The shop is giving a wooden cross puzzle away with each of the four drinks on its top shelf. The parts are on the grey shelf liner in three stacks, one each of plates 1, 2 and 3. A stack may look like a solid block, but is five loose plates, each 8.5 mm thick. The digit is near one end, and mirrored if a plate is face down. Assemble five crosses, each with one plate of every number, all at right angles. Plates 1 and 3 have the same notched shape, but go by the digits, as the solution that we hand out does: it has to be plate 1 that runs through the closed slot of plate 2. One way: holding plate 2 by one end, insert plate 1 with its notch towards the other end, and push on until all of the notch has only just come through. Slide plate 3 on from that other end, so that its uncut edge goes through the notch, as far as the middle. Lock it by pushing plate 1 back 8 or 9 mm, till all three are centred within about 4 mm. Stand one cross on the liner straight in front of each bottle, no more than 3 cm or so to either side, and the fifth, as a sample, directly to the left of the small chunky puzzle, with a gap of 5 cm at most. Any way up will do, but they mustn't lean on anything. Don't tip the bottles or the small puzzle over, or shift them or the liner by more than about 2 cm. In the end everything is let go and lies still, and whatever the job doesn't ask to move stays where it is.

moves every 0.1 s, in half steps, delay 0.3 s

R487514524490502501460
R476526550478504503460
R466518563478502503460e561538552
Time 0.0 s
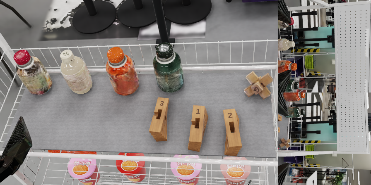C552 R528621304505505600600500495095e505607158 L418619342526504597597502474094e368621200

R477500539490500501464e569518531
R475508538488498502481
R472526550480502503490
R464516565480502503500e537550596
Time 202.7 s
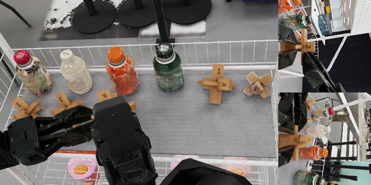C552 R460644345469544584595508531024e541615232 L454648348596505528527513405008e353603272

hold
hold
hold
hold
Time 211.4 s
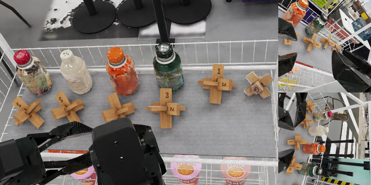C552 R467631329471544585595504530041e551610222 L451649336571548552531545416027e334584268

L489492475497492494500
L485490476497492494500
L483494476495492495500
L487494479497494494500
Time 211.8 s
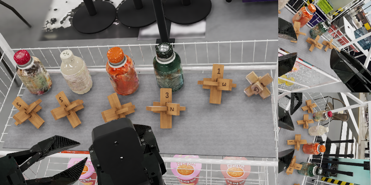C552 R467631329471544585595504530041e551610222 L446646329568546557542540418027e329582262

L490496483497494496500
L492498485498494498500
L492496487
L490498487498496498500
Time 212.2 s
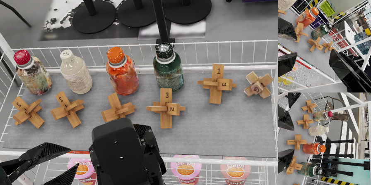C552 R467631329471544585595504530041e551610222 L443644325567544560547537420027e326580259

L490498487497494496500
L494500489
L499502494
hold
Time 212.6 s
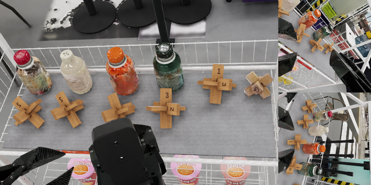C552 R467631329471544585595504530041e551610222 L441643323565544562551535421027e325578258

hold
hold
hold
hold
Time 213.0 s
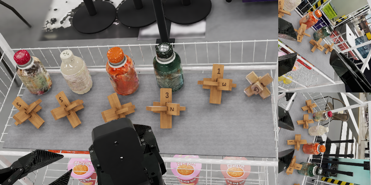C552 R467631329471544585595504530041e551610222 L440643322565544562552535422027e324578257

hold
hold
hold
hold
